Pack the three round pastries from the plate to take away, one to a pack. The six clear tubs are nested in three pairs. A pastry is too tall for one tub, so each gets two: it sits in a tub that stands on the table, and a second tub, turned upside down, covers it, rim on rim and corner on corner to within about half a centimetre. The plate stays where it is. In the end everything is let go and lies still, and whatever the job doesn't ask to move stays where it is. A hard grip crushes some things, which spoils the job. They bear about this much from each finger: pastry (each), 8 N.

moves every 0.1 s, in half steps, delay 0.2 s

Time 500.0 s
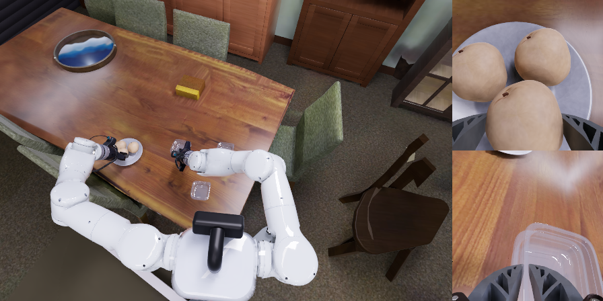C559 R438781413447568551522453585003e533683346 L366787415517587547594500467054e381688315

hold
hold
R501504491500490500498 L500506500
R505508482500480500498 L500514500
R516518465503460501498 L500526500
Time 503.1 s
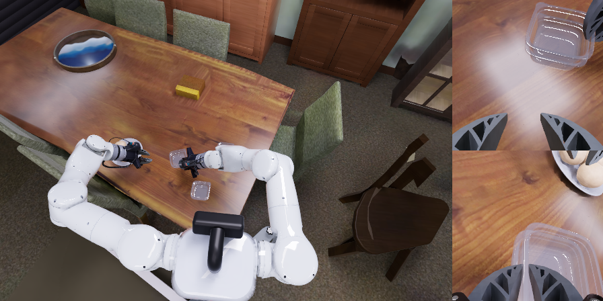C559 R441787399427565520478449583003e539684347 L410778405560575528543499410021e381687315

L522502497501514497500
L508500499
hold
hold
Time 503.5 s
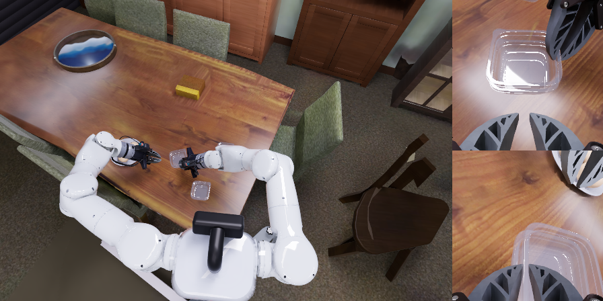C559 R441787399427565520478449583003e539684347 L420778403567572518526500403009e385688321

hold
L510504505
L520510508500502500500
L533522512500506500500
L542530514500506500500
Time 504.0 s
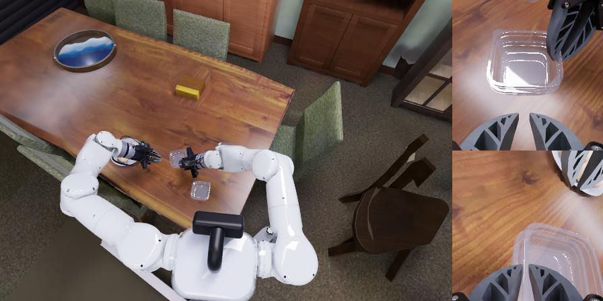C559 R441787399427565520478449583003e539684347 L421779404567572518525500403009e386689322

L539532511
L529528505
L516524503
L511522503
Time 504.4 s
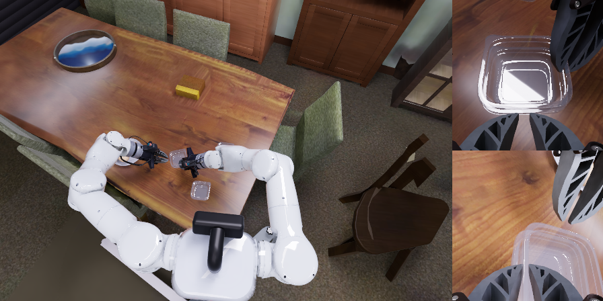C559 R441787399427565520478449583003e539684347 L427783406568572516522500403009e389691327

L505518503
L503514501
L496504501
L494496500
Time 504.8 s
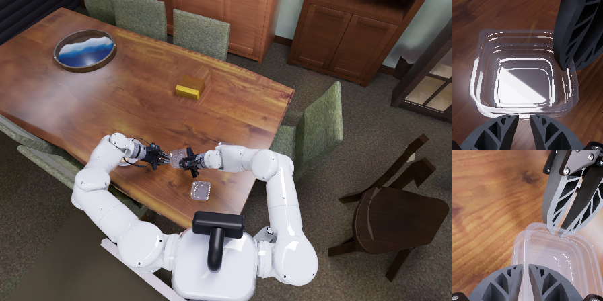C559 R442787399427565520478449583003e539684347 L430788406568572516522500403009e390693328

R500494500 L482474497
R500486500 L471454495
R501472502 L467446496
R504464505 L469446495
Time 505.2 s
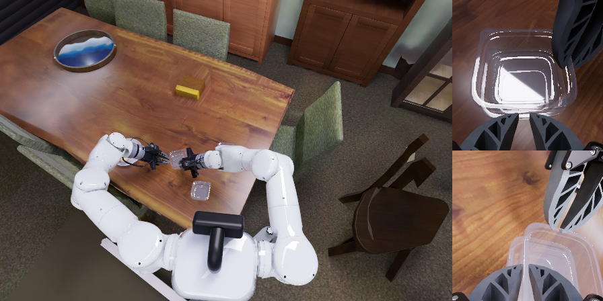C559 R441786399426565519477450583003e540684347 L428785406568572515522500402009e390692328

R504472505 L480464498
R503486503 L492482501
R503494501
R503496503
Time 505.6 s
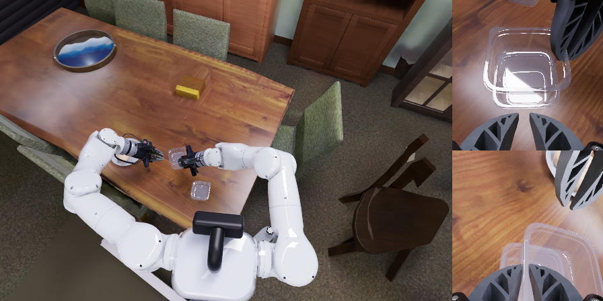C559 R441781399426565519478449583003e541680346 L423777405568572516522500403009e387689324

R503498503
R503498503
R503498503
R501498504
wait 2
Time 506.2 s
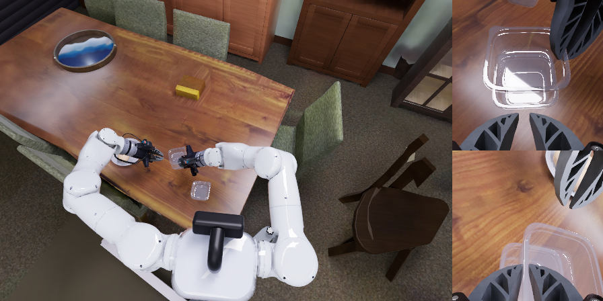C559 R441781399427565520478450583003e541679346 L423777405568572516522500403009e387688324

hold
L484498501499490503540
L469494502497482503540
L427490500496462506540
L394492503493446511531
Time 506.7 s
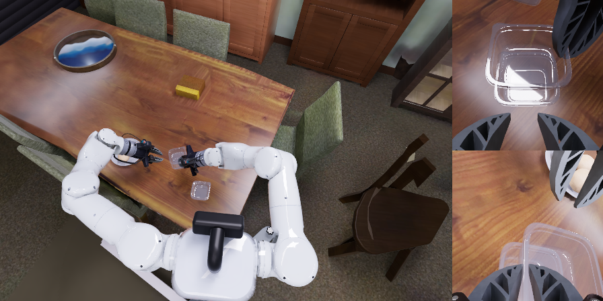C559 R442781399427565520478450583003e541679346 L421777405566573518527499404032e385688322

L370498500491442511519
L368502500490444509507
L360512501491442511500
L362514502493442511500
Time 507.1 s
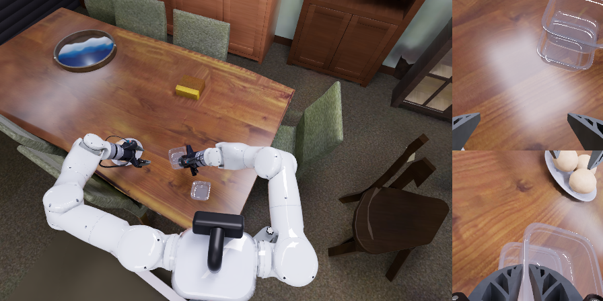C559 R442781399427565520478449583003e541679346 L399776406551579535560497420072e379686310

L372514499493442511500
L378514499491442511500
L421508502494460506500
L455502504497476503500
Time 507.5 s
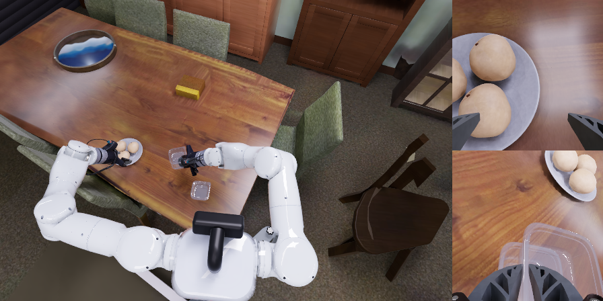C559 R442781399427565520478449583003e541679346 L371779406526585546588499452072e376686303

L480502502499488503500
L494500500
L500500500
hold
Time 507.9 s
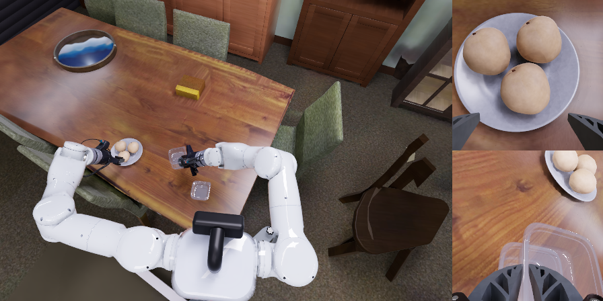C559 R441781399427565520478449583003e541679346 L363780406517586547594500466072e376686302

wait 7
L502510508
L507520515
L511536522
L510548526
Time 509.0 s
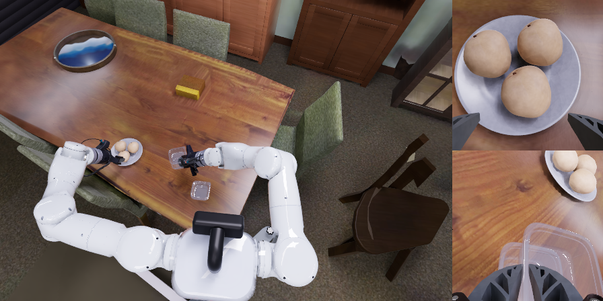C559 R441781399427565520478449583003e541679346 L363781408517586548594500467072e377687304

L509546522
L507540515
L504532511
L505530509
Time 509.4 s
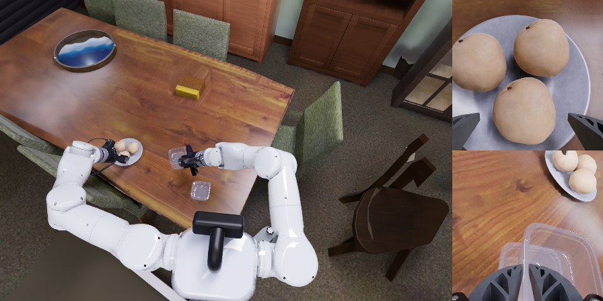C559 R441781399427565520478449583003e541679346 L365788413517586548594500467072e380688312

L504522505
L503516503
L499508503498500501480
L500502500500500500480
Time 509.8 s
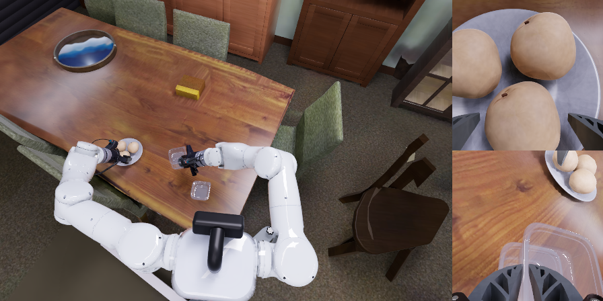C559 R441781399427565520478449583003e541679346 L366793415517586548594500467072e382690316

L501500497500500500488
hold
hold
hold
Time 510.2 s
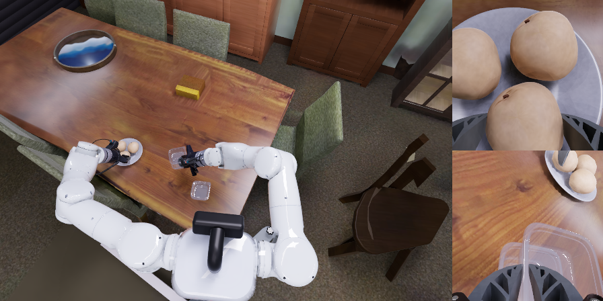C559 R441781399427565520478449583003e541679346 L366793415517586548594500466053e382691317

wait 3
L500488500
L500478500
L501466502
L501462502
L501472502
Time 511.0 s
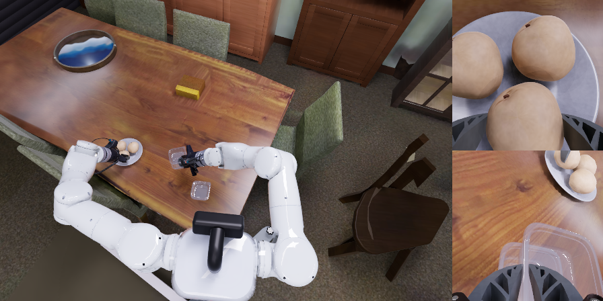C559 R441781399427565520478449583003e541679346 L366791415516587547594501467053e382689316

L501484502
L503494501
L501496502
L501498502
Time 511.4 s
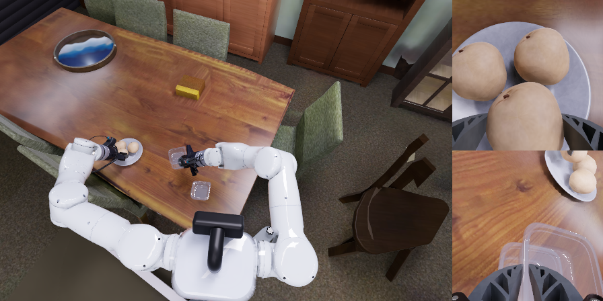C559 R441781399427565520478449583003e541679346 L366786415516587547594501467053e380688313

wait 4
R504496501490502503498 L512484498500502500500
R508490499482504508498 L522470495
R518478505464510518498 L551442490502508499500
R526472502449516525498 L576422482502510499500
R535466510442520529498 L607428480503512497500
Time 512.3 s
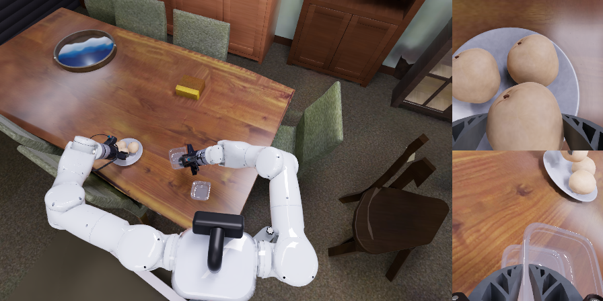C559 R442779398424564514481458589003e543681347 L369782413517587546594501465053e379686310

R537464505438518530498 L623444477503514497500
R542464507438518530498 L633476468501514497500
R545466509438520530498 L634492467502514499500
R547468508438520530498 L637512462500514500500
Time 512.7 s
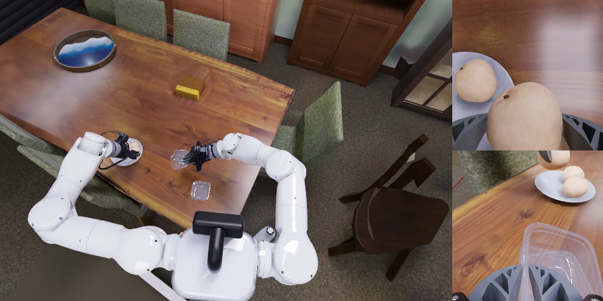C559 R447772398415553500495491599003e551688347 L387771409520587545591500459053e375685300

R549470507438518530498 L638518464502516499500
R551472507438518530498 L631524462499516498500
R551474507438520530498 L624524462497516499500
R548474506438518530498 L588514474498512501500
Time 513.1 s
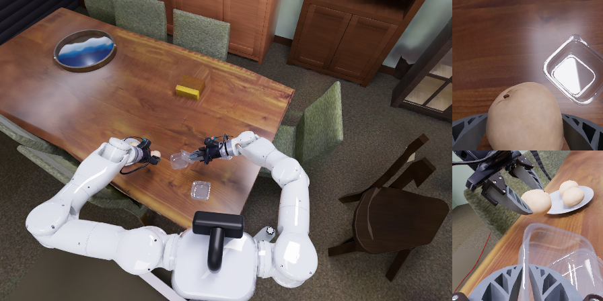C559 R456764398405531492504536593003e558699345 L413771404524586545587501451053e375686297

R547474504438518528498 L555508480498510501500
R545478504436518529498 L522504491
R542478501436518531498 L509504495
R535482499440516530498 L501504497
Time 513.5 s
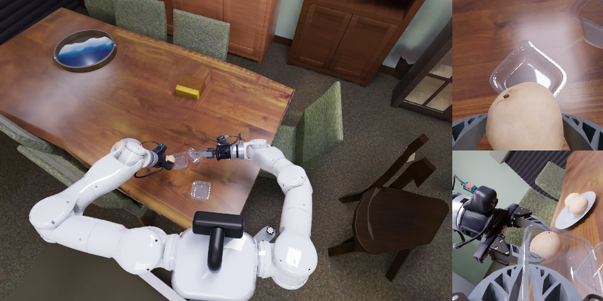C559 R465757400400507496503574567003e563708341 L431774399528586542583500444053e376685301

R533482498442514527498 L501504497
R522490497456512520498 L501504497
R515496495471508514498 L501504497
R507500496485502507498
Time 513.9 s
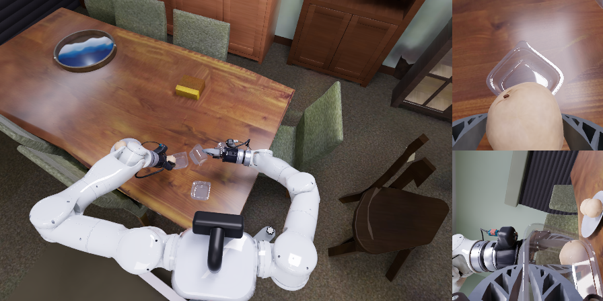C559 R473752401401487510490595530003e571713337 L432774398529586542582500443053e376685302

R503502497
hold
hold
hold
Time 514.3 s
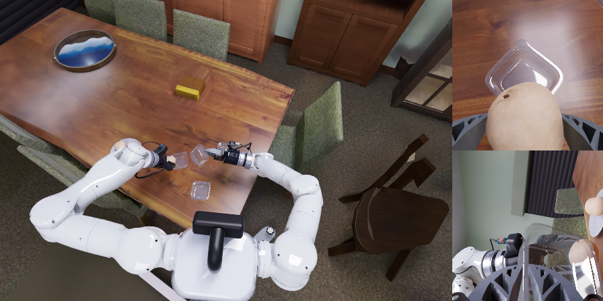C559 R474751401403482515485597518003e574714335 L432774398528586541582500443053e376685303

hold
L509506514
L517514526500502500500
L529532545500508500500
L537548557500510500500
L529556543499508503500
L519558526499506503500
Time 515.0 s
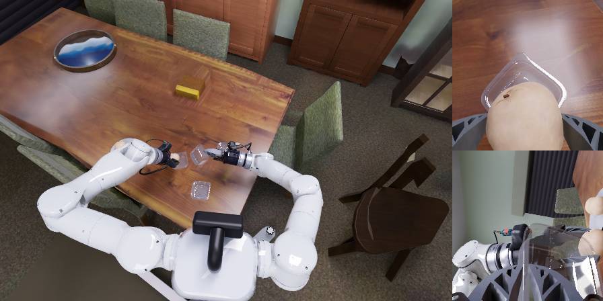C559 R474751400403482515485597518003e575714335 L437778405530586541580500441053e379684310

L507550510
L501540502
L497528499
L497524499
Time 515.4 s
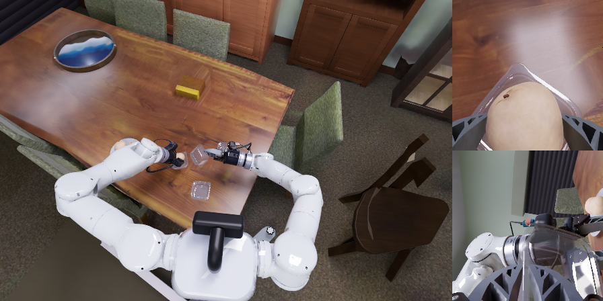C559 R475751400403482515485597518003e575714335 L441788410531586540578501438053e384685320

L498514501
L498506501
L498500501500500500513
L498500501500500500513
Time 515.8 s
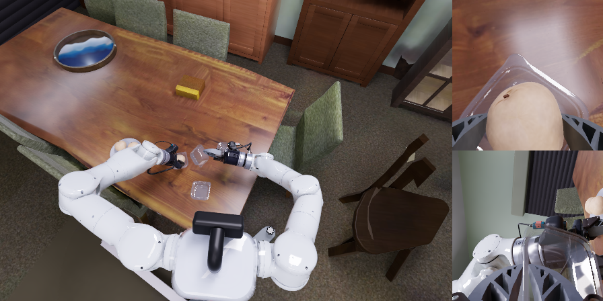C559 R474751400403483515485597518003e575714335 L440792410531586540578500438053e385686322

L498488501500500500508
L498478501
L503450497505504496500
L506428492511506494500
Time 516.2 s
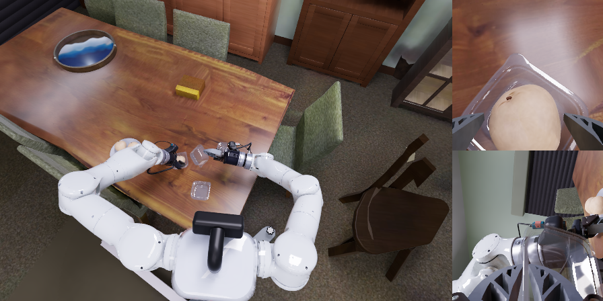C559 R474751400403483515485597518003e575714335 L440792410531587539578500438065e385686322

L508406472524516488517
L512394452535524485517
R482500502 L512392433540528481509
R466500505 L520390424543530478500
